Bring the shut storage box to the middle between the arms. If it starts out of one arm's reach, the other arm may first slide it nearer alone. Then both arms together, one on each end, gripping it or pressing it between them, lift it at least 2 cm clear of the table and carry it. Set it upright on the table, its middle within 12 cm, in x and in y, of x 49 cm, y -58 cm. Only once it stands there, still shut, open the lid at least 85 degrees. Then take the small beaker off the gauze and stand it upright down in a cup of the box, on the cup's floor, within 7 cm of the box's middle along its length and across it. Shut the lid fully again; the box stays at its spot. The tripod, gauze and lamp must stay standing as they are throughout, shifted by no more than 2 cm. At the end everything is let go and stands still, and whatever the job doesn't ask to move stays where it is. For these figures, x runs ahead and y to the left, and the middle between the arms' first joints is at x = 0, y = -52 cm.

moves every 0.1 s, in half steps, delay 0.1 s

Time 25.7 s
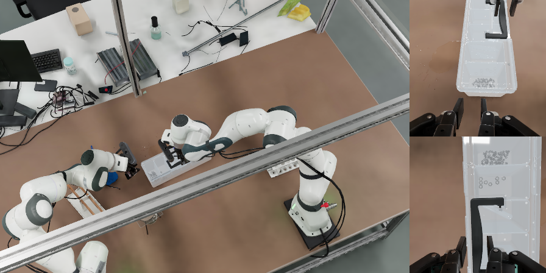C560 R463999538497600498451500587033e568940509 L410999527549583528549500413026e326948422

R500520500
R500512500
R501502502500502500468
R501500502500502500468
R500500500500500500470
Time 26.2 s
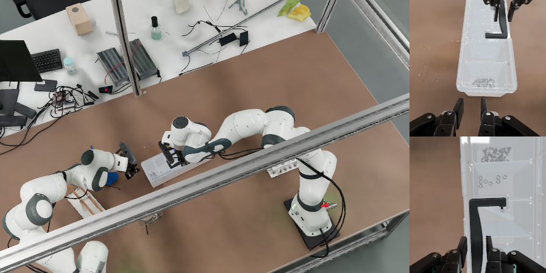C560 R463999538497600498452500588026e566942510 L410999527549583528549500413026e326948422

R499500498500500500480
R499500498500500500483
R499500498500500500483
R499500498500500500483
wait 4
R501496498503500503490
R501494498507500504490 L500500500500502500500
R505488494512500507490 L502504501
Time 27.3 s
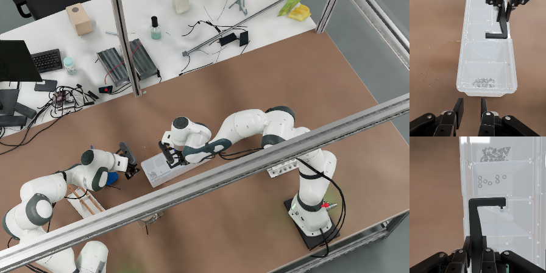C560 R463999538496600499452499588017e567941509 L410999527549583528549500413026e326948422

R507484494515500508490 L504506501
R508482493517500510490 L507514504
R508484493517500510490 L510516507
R510486491517500510490 L514522511
R510488491517500510490 L516524512
